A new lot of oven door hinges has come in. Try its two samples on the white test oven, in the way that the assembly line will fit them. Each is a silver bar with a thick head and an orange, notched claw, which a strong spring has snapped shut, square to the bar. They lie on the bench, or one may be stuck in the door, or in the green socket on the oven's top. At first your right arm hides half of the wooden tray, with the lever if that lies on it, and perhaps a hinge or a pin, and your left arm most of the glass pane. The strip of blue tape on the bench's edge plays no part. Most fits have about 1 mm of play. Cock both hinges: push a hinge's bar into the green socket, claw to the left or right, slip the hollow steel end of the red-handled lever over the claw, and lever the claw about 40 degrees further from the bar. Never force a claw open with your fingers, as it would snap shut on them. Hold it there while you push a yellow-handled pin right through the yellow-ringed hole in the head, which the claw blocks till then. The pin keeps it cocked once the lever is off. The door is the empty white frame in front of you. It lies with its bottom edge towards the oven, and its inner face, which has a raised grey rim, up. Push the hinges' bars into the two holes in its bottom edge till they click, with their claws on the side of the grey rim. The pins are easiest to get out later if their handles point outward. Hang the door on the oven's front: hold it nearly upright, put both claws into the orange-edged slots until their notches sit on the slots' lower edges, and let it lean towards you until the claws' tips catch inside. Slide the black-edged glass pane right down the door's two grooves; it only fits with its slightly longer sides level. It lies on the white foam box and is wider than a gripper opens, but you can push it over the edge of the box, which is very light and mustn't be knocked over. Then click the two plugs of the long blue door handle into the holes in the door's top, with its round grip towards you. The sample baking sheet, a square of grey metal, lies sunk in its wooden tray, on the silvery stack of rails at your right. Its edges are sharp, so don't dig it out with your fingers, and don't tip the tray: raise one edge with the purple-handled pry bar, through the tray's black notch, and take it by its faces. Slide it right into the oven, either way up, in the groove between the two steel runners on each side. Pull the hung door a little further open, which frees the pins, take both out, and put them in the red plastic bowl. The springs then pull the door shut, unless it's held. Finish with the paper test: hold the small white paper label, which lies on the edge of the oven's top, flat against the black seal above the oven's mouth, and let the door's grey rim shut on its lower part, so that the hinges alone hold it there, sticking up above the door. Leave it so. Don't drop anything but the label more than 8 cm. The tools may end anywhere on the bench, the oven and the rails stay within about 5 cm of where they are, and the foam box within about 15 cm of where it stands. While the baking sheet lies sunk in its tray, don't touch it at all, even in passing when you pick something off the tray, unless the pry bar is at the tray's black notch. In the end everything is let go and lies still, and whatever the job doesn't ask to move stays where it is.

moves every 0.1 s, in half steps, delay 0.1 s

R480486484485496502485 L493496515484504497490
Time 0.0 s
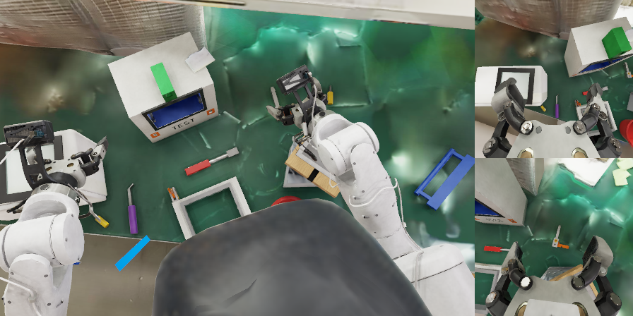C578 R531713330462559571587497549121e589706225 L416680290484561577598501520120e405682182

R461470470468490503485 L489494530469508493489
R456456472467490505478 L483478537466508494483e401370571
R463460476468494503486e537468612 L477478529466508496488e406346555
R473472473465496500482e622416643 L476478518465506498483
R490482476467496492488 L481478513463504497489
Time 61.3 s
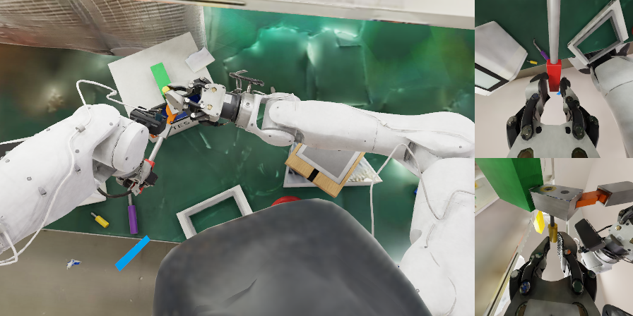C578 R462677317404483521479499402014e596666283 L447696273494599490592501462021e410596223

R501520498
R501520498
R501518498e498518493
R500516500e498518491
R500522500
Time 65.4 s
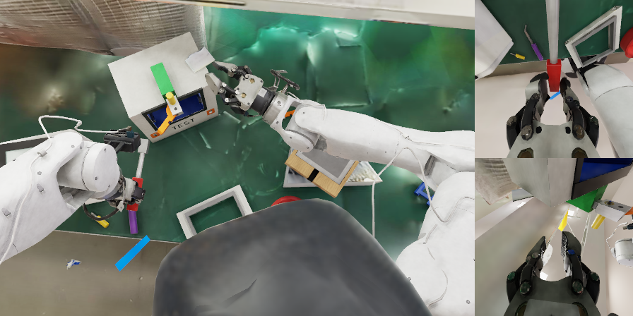C578 R485685337416484552447499415029e607670274 L442707264509599489599490491021e400603215

R523494534499514502500 L513532504497470495490
R507494511e502512492 L520538510498464493490e483546507
R503494505e500512492 L523544513496462493490e484556512
R501496504 L526546516496460493490
R501496502 L530550519497460495490
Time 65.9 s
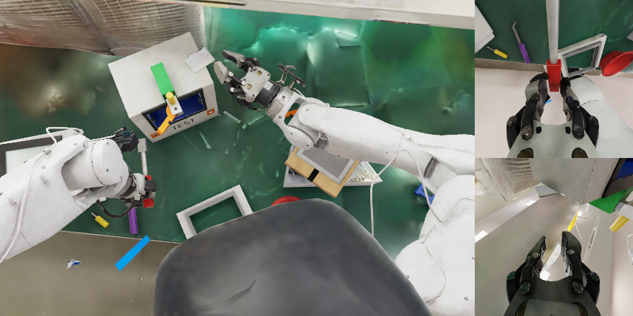C578 R488685341420484557442498418029e608671273 L448714267518598492597484518021e398611218

R501496502 L532552518497462495490
R501496502 L535554517497464495490
R501496502 L535554517497462497490
L540554514497462497490
L541554510497462497490
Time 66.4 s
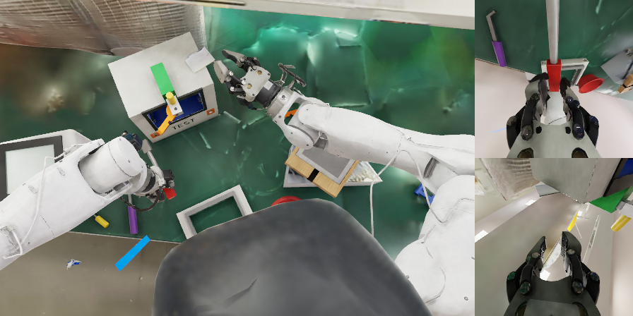C578 R488685341420483557442498418029e608671273 L458728273524597499582480554021e398626223

L541554508494462498490e517546526
L544554507494462500490e524536530
L541550510495464503490
L541546508493464502490
L543542515491464503490
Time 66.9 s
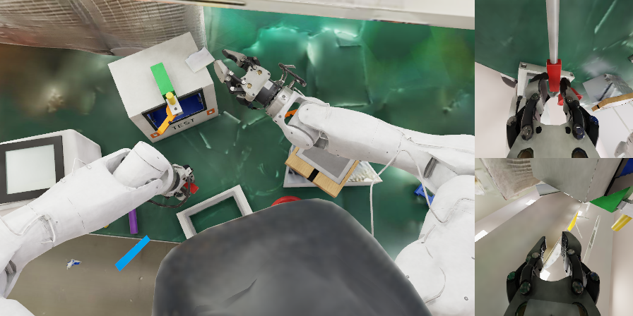C578 R488685341420483557442498418029e608671273 L469739276524597504561482578021e403637229

L546540522491466503490e551518547
L546536528490466505490e560510551
L536532534489466509490
L538530541489464507490
Re500510494 L540530539490466505490
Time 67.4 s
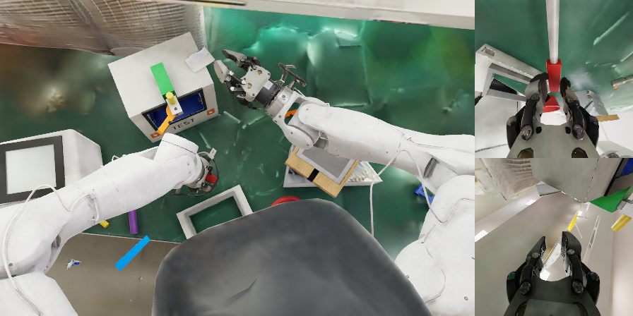C578 R488685341420483557442498418029e608671273 L481747283519598501532492594021e415644239

Re500510494 L525520526494480505490
L515524519495486503490
L511530518495486503490
L512530514495488503490e538514513
L506526508498494501490e526508510
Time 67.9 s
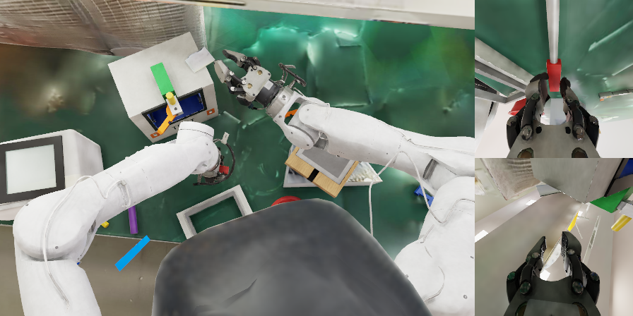C578 R489685341420483557442498419029e608672272 L488753289516599499515499599021e426649244

L496524505
L493522502
L494520498
L494518498
L496516501
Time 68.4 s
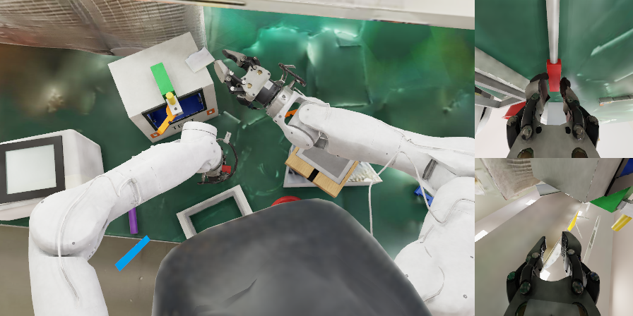C578 R489685341420483557442498419029e608672272 L488758290516599499513499599021e430651245

L496516499
L496516499
L494512498
L496506501
L496504501
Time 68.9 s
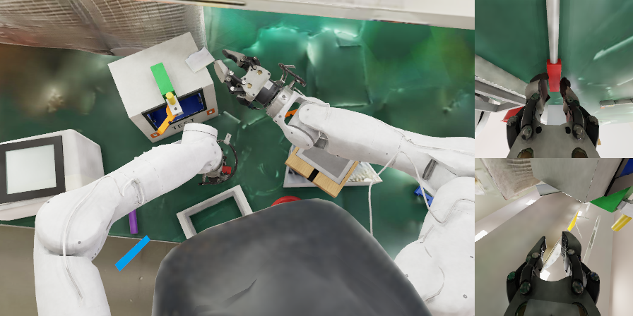C578 R488685341420483557442498418029e608672272 L488760290516599499513499599021e431653245

L494504498
L494504498
L494504498
L494502498
L496502499
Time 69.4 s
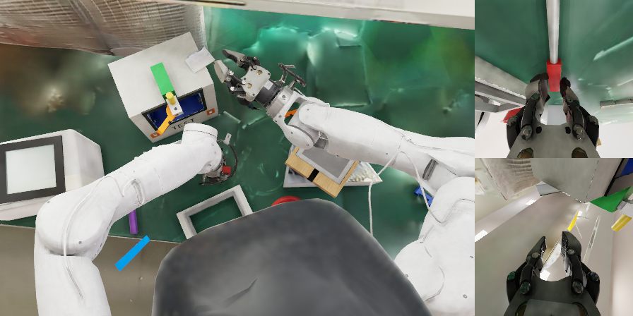C578 R488685341420483557442498418029e608672272 L488761290516599499513499599021e431653245

hold
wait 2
R505518476500492487500 L500500500499498502520
R510538453497482474500 L500500500499498502520
R515544444497480468500 L502498501500500500517
R513540443499480468500 L502494501
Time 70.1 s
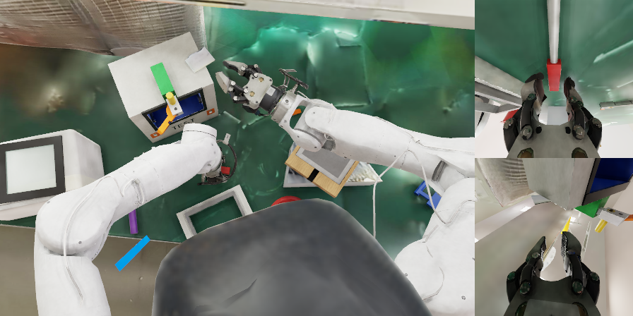C578 R489690334414494551449504414029e612669271 L488761290515599498513500599038e431653245

R507532448499482475500 L496466501502500499500
R506528458499486477500 L487438502504500499500
R505522464499488481500 L484432506
R500522458499484477500 L480434502518502495500
R498530449498482472500 L473432500532506491500
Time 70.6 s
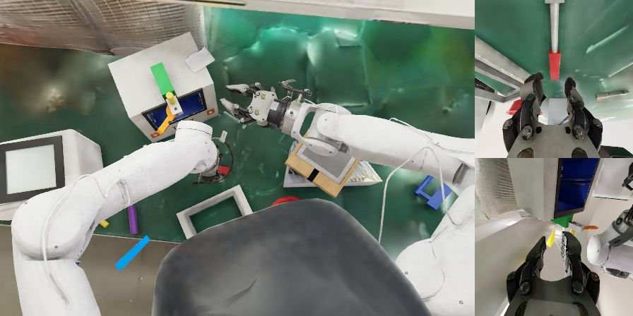C578 R491699322408515537465512407029e617663270 L486750290516599502514495599040e424647244

R499514468501488484500e508496494 L479456494521504494500
R498518464499488483500e504500495 L481458494521504494500
R496530451497484474500 L473450498532506491500
R490534436498480470500 L461446497536504490500
R489532438498480470500 L464450493534506491500
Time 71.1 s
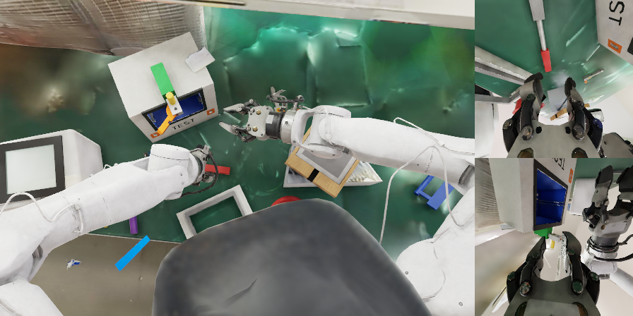C578 R490707310410537524481517403029e618662269 L479738290524593528517468593040e408639234

R491518460499488483500 L479470494518504495500
R491516462498488485500 L478474497518502495500
R490532449496484478500 L472464502530504492500
R489522455498486485500 L470474495521502494500e464502447
R489524455498488485500 L473474494518502495495e467504448
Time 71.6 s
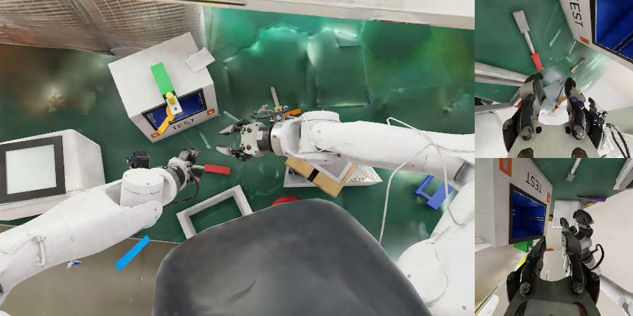C578 R488714298417554511498517401029e615662272 L473729290531582548519446582040e397636221

R491536447498486479500 L473464498527504494495
R488528448497486482500 L474470496523502492500
R487528452497486482500 L473472492519502493500
R486538448498484479500 L470460495525502493500
R487534452498484480500e465524512 L470462497523500492500
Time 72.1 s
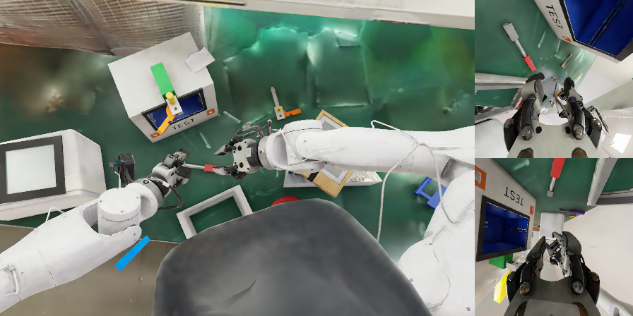C578 R485724285428570499514513402029e608665276 L466719290538566564518426565035e389636207

R487536454499486481500e461526511 L474460496521502492500
R481542451498486480500 L473452498526504491500
R483538453497486482500 L473458498523502492500
R482538457499486481500 L475460499523502492500
R480544454499484477500 L479454502526504491500
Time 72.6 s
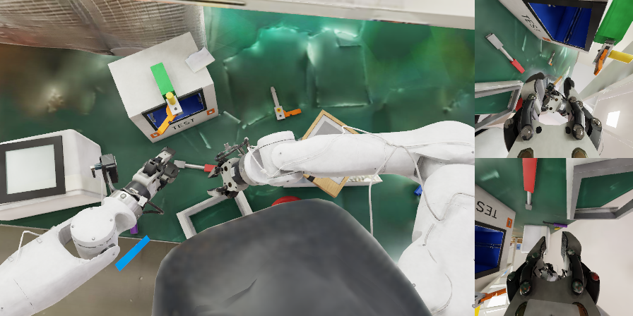C578 R482734274442581490528509404029e597670280 L461707290546547575514413547035e385635194

R480536456498486480500 L479464502521502492500
R480534463499486483500 L481470507521500494500e497512474
R482536463499486481500 L486474511521502492500e499516483
R482534463499488483500 L488478513519502491500
R486522477499492489500 L487488509514500496500
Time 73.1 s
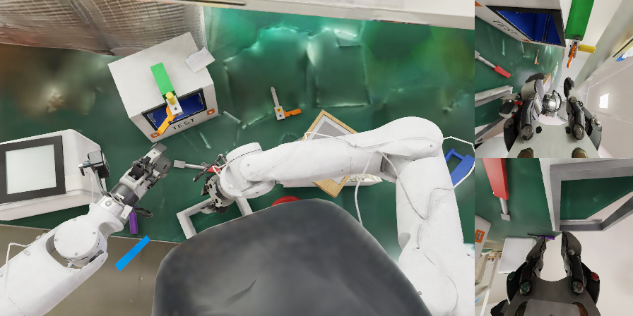C578 R477743263459589483541501409029e583673283 L458699291552528581509404527035e385637189

R495510490 L491488516518502495500
L494486521523504492500
L494492521521502494500
L494498519516502494500
L497500518512502493500
